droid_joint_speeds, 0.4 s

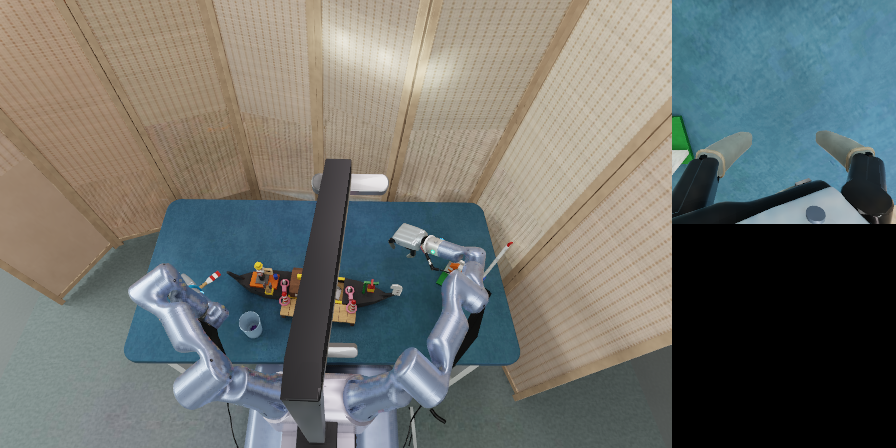R joints 58 -77 -12 -28 -123 63 57, 513 -280 138, 0 0 -100, 59 81 0, 50, tips 3 64 133, 5 135 140, -7 87 84, -25 86 81, -44 91 80. L joints -60 -66 9 -113 -21 84 24, 338 462 101, 2 -2 -100, 70 72 0, 10, tips -1 76 134, 1 112 140, 11 83 87, 29 83 82, 48 89 80. Camera -164 -31 1333, 55 0 -83, 2 -100 2

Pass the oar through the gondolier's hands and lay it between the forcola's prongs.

[0.00, 0.00, 0.00, 0.00, 0.00, 0.00, 0.00, 0.44, 0.000, 0.000, 0.000, 0.000, 0.000, 0.000, 0.000, 0.000, 0.000, 0.000, 0.000, 0.000, 0.000, 0.000, 0.000, 0.14, 0.25, 0.32, -0.29, 0.99, -0.08, -0.09, 1.00, 0.000, 0.000, 0.000, 0.000, 0.000, 0.000, 0.000, 0.000, 0.000, 0.000, 0.000, 0.000, 0.000, 0.000, 0.000]
